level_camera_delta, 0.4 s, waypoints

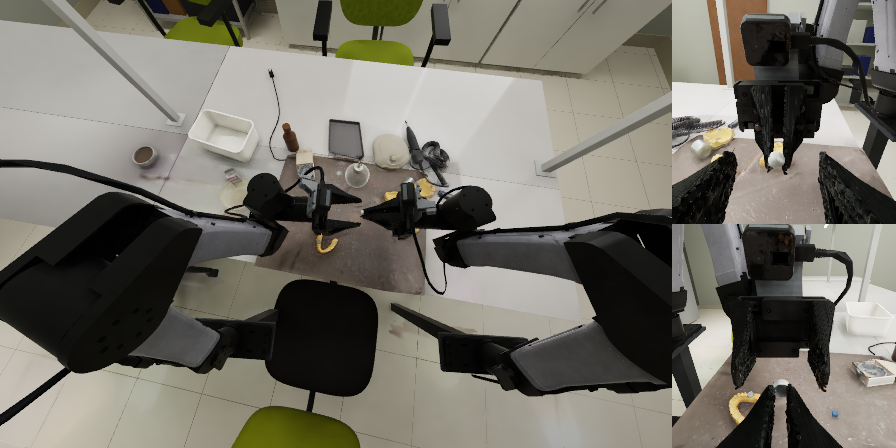R 63 402 139, -100 1 5, 5 2 100, 10. L 36 395 141, 100 0 -6, -6 -1 -100, 55. Camera 528, -2 96 28, 100 2 0

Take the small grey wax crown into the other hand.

R500500500500500500497 L500503500499500501501
